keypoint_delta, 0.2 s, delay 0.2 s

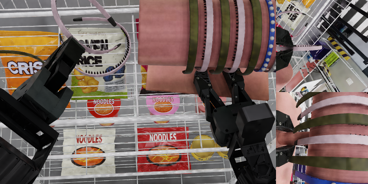R 145 740 362, -20 18 96, 98 0 21, 26. L -108 597 326, 22 43 88, 69 -70 16, 6. Camera 772, 0 93 37, 100 0 0

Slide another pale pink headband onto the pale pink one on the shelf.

R500500500525500505475500495 L488540505494483506513481506
